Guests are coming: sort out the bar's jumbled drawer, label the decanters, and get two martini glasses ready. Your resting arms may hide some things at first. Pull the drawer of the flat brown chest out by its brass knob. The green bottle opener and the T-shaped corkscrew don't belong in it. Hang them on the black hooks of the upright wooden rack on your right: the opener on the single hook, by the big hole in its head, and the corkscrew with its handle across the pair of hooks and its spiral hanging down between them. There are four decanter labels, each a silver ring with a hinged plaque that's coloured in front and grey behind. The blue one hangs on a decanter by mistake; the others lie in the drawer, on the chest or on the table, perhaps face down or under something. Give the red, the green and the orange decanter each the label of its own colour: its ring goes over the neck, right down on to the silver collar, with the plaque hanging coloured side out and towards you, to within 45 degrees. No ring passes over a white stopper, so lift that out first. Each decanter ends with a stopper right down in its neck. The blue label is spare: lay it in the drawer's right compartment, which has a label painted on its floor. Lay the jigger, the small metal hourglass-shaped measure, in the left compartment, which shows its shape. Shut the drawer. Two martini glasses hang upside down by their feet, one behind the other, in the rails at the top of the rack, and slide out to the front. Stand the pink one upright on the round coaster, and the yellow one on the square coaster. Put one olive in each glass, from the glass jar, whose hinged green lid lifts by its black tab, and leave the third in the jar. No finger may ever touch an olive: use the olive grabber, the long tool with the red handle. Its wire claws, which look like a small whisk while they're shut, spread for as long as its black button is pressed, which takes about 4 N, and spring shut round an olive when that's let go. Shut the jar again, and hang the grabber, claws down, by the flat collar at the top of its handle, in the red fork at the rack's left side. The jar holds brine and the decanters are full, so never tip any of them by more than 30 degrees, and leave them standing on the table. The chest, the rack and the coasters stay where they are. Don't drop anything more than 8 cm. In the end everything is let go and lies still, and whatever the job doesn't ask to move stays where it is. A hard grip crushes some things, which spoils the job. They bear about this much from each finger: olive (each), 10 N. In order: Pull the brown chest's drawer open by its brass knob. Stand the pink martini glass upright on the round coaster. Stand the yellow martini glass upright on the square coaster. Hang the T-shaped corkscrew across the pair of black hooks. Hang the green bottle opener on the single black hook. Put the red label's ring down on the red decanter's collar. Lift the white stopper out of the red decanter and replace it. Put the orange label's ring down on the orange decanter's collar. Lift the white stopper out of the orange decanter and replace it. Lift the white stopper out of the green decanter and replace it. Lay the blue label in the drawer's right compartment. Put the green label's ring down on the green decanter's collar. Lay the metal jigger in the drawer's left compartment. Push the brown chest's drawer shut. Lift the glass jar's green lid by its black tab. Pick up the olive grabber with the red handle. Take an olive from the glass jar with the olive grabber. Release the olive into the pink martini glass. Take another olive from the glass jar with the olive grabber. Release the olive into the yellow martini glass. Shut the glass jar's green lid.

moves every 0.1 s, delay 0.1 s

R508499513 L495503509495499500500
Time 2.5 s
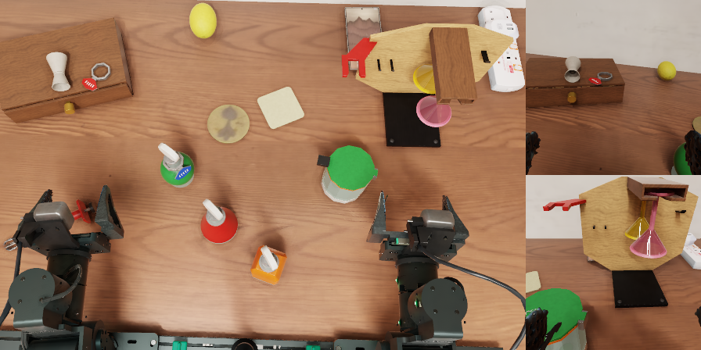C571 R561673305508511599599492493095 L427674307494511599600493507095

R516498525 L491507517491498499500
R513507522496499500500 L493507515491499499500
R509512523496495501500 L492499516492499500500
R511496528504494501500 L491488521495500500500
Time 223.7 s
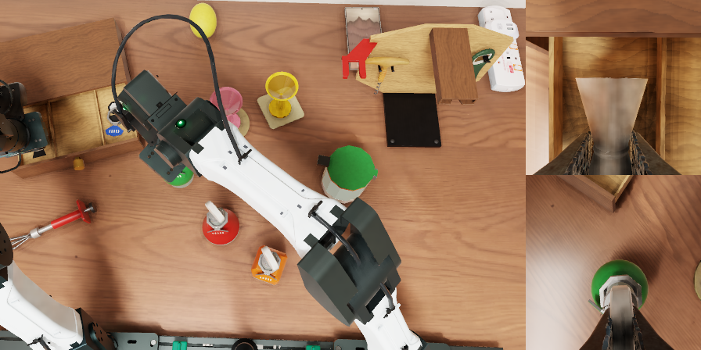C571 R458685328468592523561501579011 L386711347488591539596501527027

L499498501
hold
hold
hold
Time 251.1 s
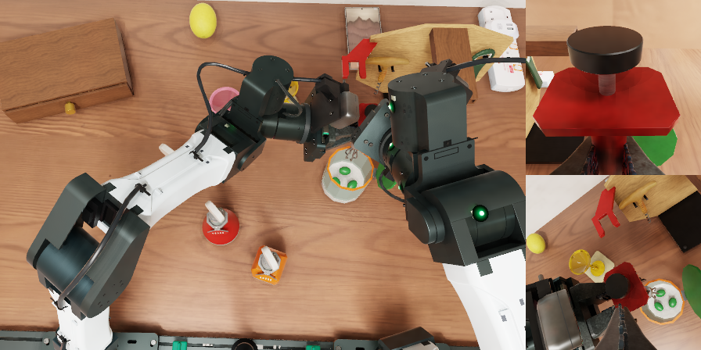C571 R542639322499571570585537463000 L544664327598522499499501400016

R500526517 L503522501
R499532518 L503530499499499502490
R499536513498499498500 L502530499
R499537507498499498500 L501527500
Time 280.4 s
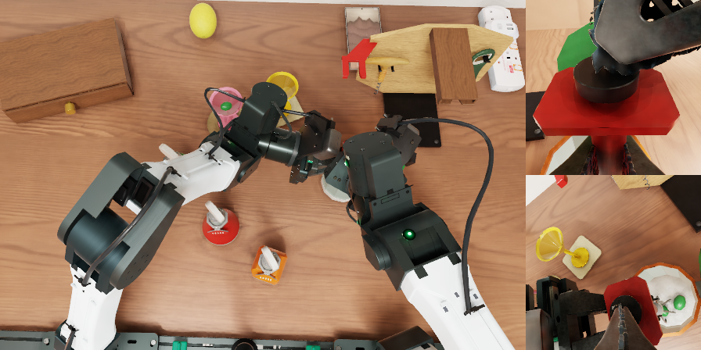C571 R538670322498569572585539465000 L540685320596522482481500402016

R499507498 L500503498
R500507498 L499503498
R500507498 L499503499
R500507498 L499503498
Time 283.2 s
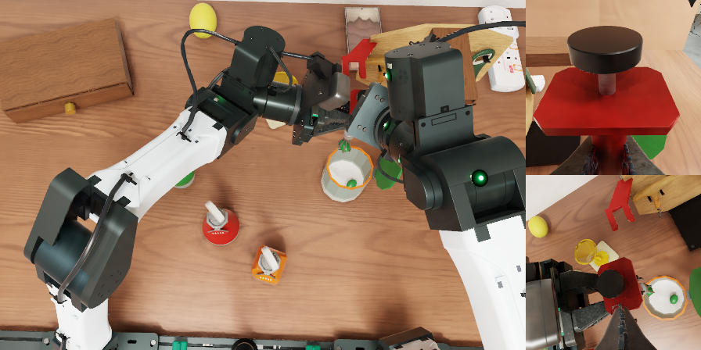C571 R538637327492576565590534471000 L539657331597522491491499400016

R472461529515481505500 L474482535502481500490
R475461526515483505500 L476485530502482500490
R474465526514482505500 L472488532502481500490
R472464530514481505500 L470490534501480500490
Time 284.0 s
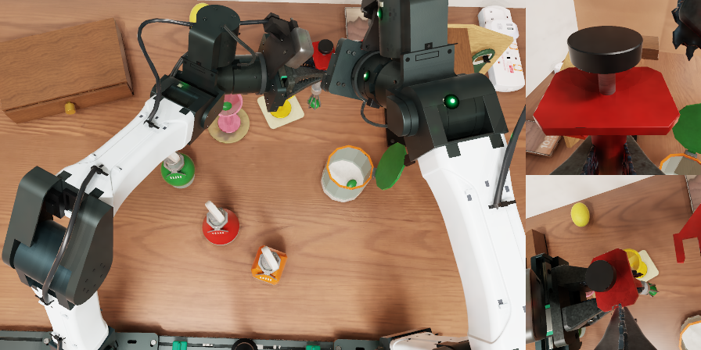C571 R526638345469571564592539501000 L526655350595522521521500402016

R474468526514482505500 L471495531501481500490
R474467526515483505500 L472495530501481500490
R475466526515484505500 L472497529501482500490
R481466516513488504500 L478498522500485501490
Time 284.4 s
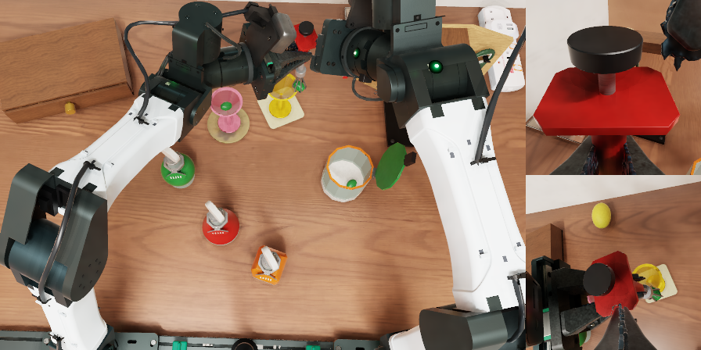C571 R520640354458568560590541516000 L519655358591521535535501406016

R484468512513490504500 L483503518500488501490
R487468511514492505500 L486507515500490501490
R487471512514492504500 L486510514500490501490
R490475508511494504500 L487512513499491501490
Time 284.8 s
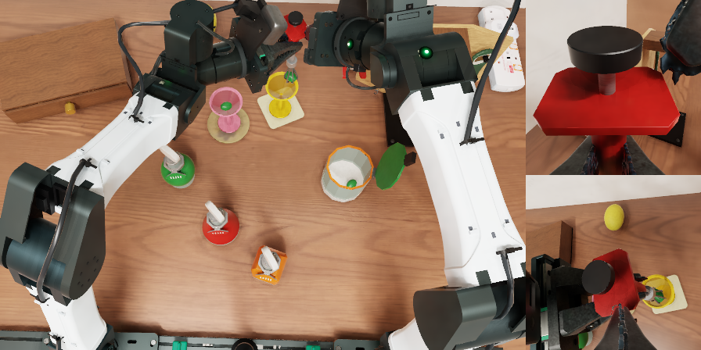C571 R516640358452565559587542525000 L516655362589520541542502409016

R492481505509495503500 L489514511498492501490
R494484503508497503500 L491515509498493501490
R495486502507498502500 L492518508498494502490
R495484501507498502500 L493520508497494502490
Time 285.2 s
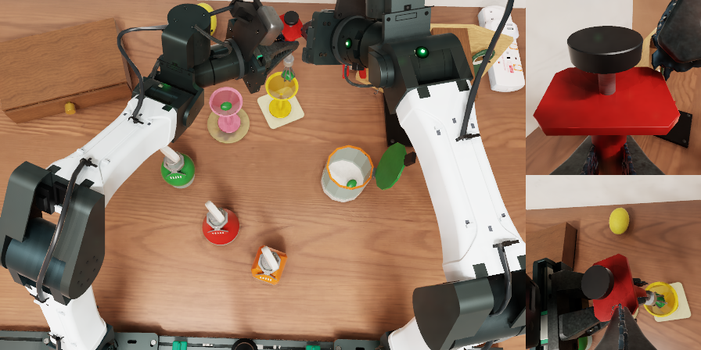C571 R515642359450563559586542528000 L515656363588519544544502410016

R495481502508498502500 L493521508498495502490
R495479502509498503500 L493521509498495502490
R495477501509498503500 L494519508497495502490
R495473500509498503500 L494516508497495502490
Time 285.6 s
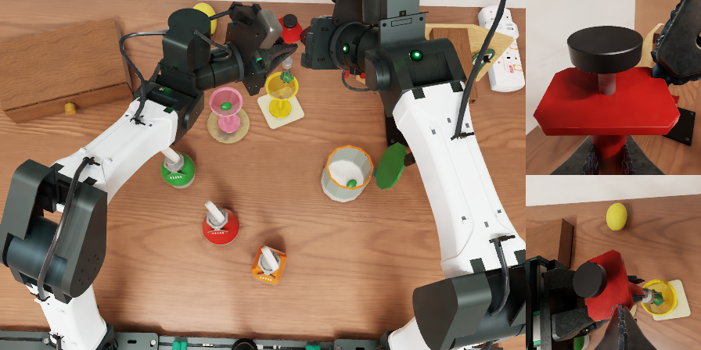C571 R515646360450564558586542528000 L514658364587520545545503411016

R495469500509498503500 L494513507498495502490
R495468500509498503500 L494512507498495501490
R495468500509498503500 L495512507498495501490
R496469500509499502500 L495511506498496501490
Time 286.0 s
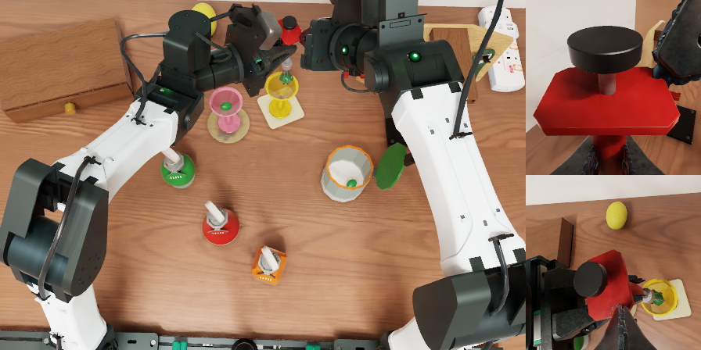C571 R515646360449564558586543528000 L514659364587520545546502411016

R497472499508499502500 L496509505498497501490
R497475499507499501500 L497505503
R498483500504499501500 L498501502
R498494501
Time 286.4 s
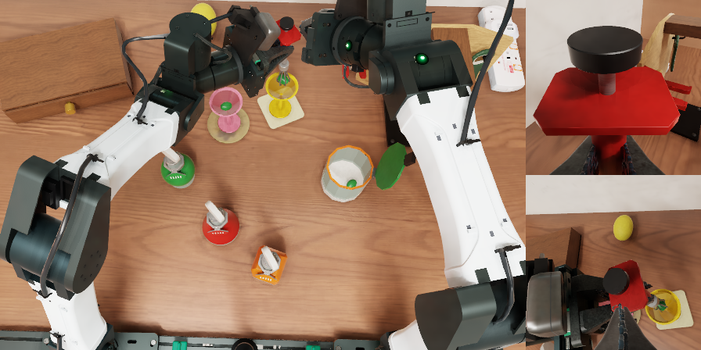C571 R515639360448559562585542532000 L513662365585521548548501413016

R499502500
R500505500
R500505500
R500505500
R500505500
R500505501
R500505500
R500504500
R500504501
R500504501
R500504501
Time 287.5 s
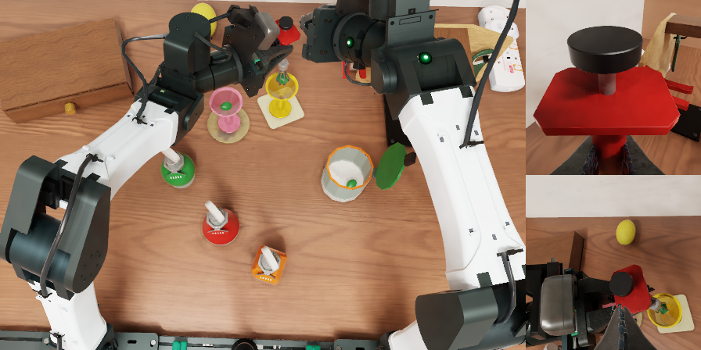C571 R514637360447558562585542533000 L513662365585522548549501413016

R500504501
R496508504 L501502500
R492513508 L502504500
R489519514 L502508500
R486524515 L502510500
R489521511 L502508499
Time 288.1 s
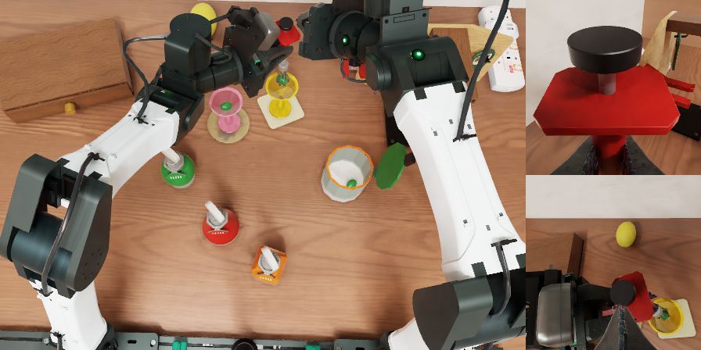C571 R513640363447557562584542534000 L513663366585522548549501413016

R493522507498502499500 L502507498
R496522506498503499500 L503504498
R497524505497503499500 L503503498
R498524503497503499500 L503503498
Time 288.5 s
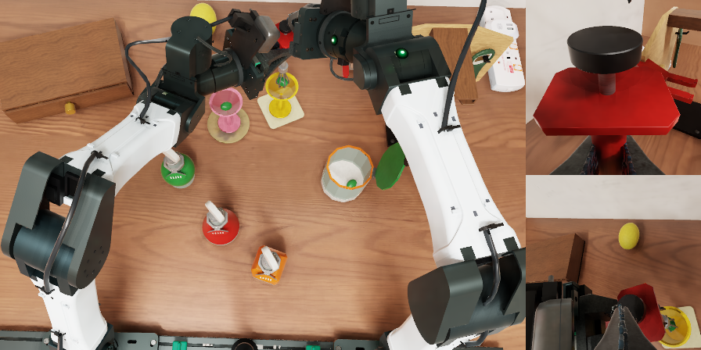C571 R510643365446556562584542535000 L513664366585522548549501413016

R499523502497502499500 L502503498
R499522501497502499500 L502502497
R500520501498502499500 L502502498
R500519501498502499500 L502500498
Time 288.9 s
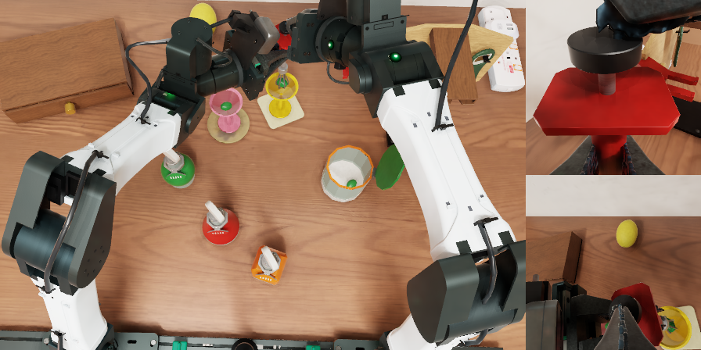C571 R510647366446556562584542535000 L513665366585522548549501413016

R500518500497502499500 L502498499
R500518499497502499500 L501496499
R500517499497502499500 L501496500
R501516499497502499500 L501496500
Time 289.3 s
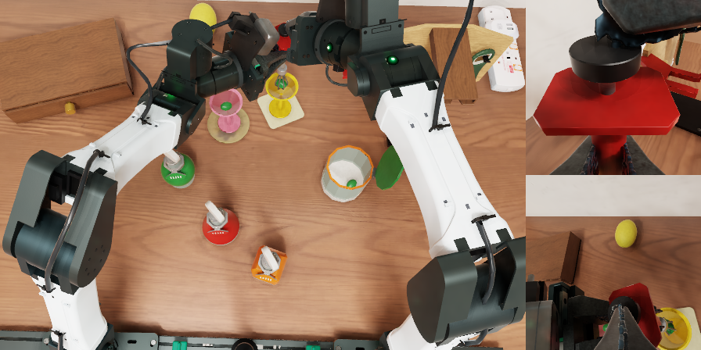C571 R510648366446556563584542535000 L513666366584522549550501413016

R501514499497502499500 L501496500
R501514499497503499500 L501496500
R501514499497503499500 L500496500
R501514498497503499500 L501496499
